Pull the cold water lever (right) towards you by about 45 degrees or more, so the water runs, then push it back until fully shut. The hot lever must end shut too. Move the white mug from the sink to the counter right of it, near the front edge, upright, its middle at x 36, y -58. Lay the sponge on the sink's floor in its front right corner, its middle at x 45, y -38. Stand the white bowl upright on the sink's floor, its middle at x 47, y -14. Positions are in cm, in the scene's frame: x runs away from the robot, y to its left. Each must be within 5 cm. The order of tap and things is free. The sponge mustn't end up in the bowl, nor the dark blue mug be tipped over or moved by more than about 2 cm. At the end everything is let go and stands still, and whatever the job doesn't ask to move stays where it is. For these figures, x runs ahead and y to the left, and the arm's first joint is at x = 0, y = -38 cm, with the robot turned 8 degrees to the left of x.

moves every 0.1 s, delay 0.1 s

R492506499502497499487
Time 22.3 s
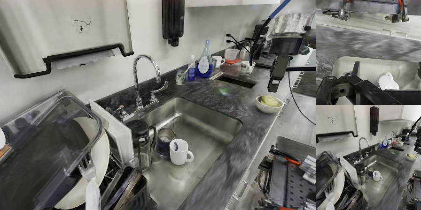C532 R589565363489596474445472421088e670471290

R484511499503495499487
R469521498505491498470
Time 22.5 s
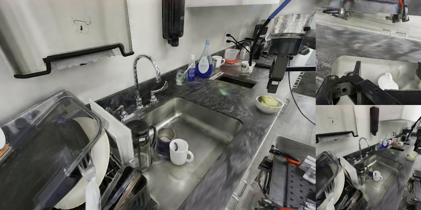C532 R586567362490596475448474419075e669469291

R461526498507489497480
R454528496507488498468
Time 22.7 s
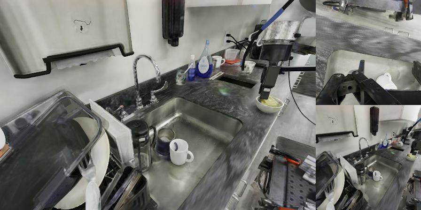C532 R581571362493597478453477415069e666468295

R453528496507489498478
R453525498506491499486
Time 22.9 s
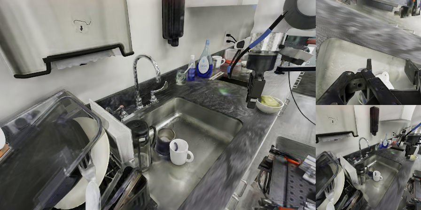C532 R572577361497598483460483410050e658465300

R451525497506491499495
R452528497505492499500
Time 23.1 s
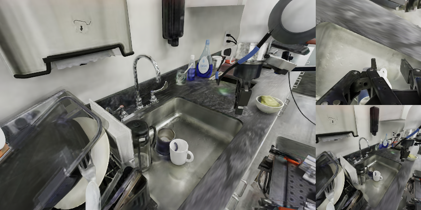C532 R562582360499599487466488407041e650463305

R455530497505493500500
R456533498504493500500
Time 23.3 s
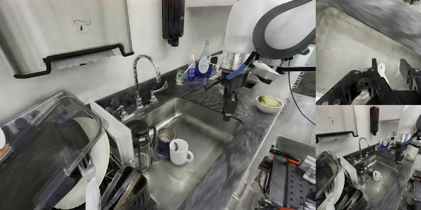C532 R553588359500600491472491404040e640462310

R457533497504494500500
R457535498504494500500
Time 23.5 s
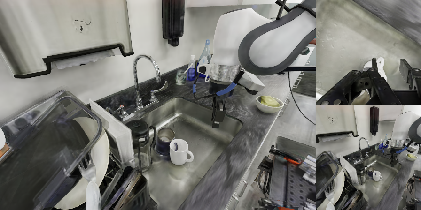C532 R544595359500600494477494403040e629462314

R457535498504494500500
R460536499504494500500
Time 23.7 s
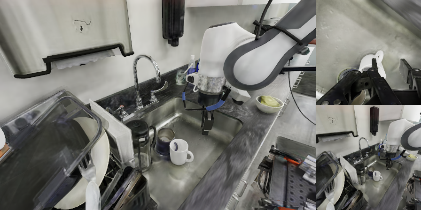C532 R533604358500600497483497402040e616465318

R459535499504495500500
R465532499503496500500
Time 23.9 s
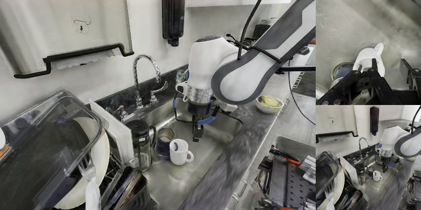C532 R527610357500600499486499401040e608468320

R470528499503496500500
R484514501
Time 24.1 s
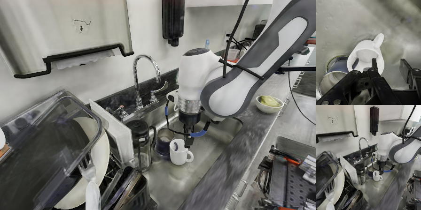C532 R520616357501600501489501401040e600472322

R494503501
R501497500
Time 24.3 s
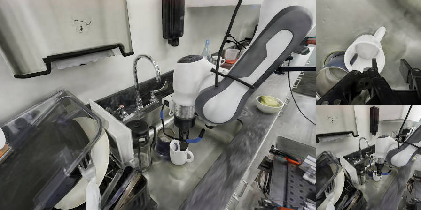C532 R517619357500600502490502401040e597474323

R501498500
hold
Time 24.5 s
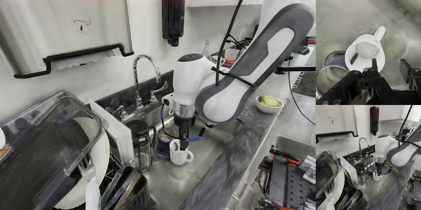C532 R518618357500600502490502401040e597474323

hold
hold
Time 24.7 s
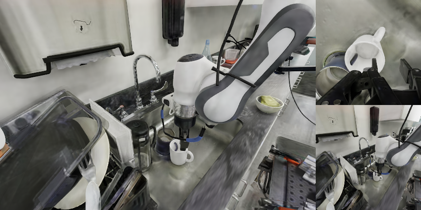C532 R518618357500600502490502401040e597474323

R497508500
R494517500
R491527500501499500500
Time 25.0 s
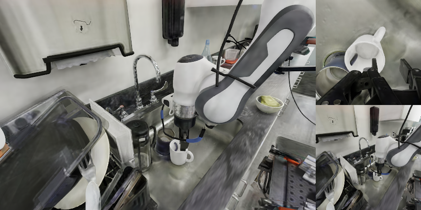C532 R517620357500600502490503401040e596475323

R490529500
R493523501
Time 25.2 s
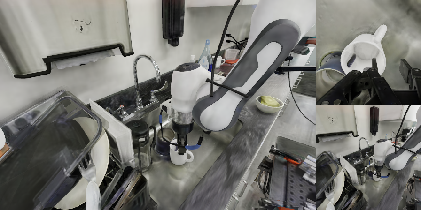C532 R515628357500600503491503400040e590479325

R497517501
R499513501
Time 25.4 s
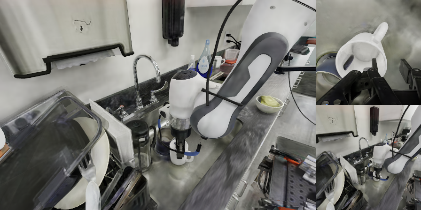C532 R515631357501600503491503400040e588481325

R500513501
R499511501
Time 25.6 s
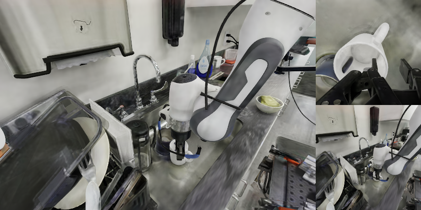C532 R515633357501600503491503400040e586482326

R499509502
R499504501500499500460
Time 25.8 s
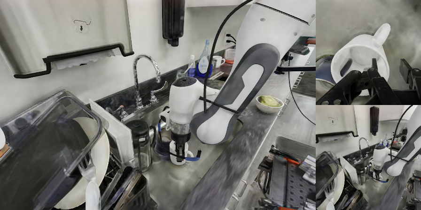C532 R515636357500600503491503400040e585484326

R499502501500499500460
R499500501500500500464
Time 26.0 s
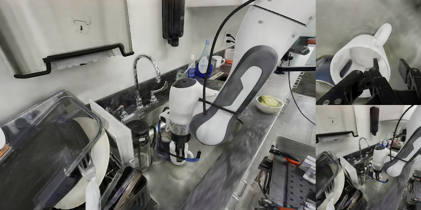C532 R515636357501600503492503400031e584484326

R499500500500500500474
R500500500500500500484
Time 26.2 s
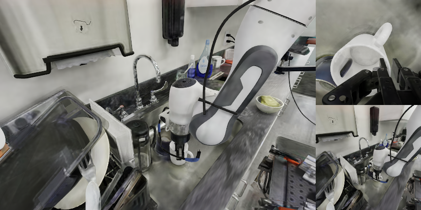C532 R514636357500600503492503400012e584484326

R500500500500500500493
R500500500500500500493
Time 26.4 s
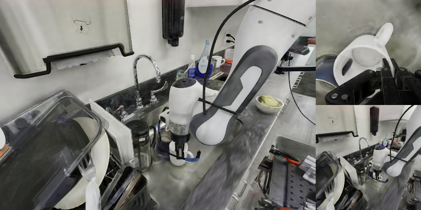C532 R514636357500600503492503400008e585484326

R502493498500500500493
R504487496
R509475493
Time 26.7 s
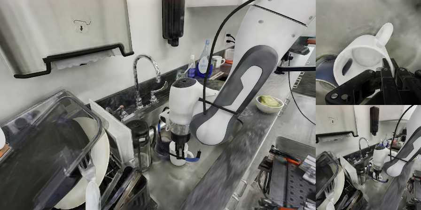C532 R515635357500600503492503400008e585483326

R513469492
R510479495
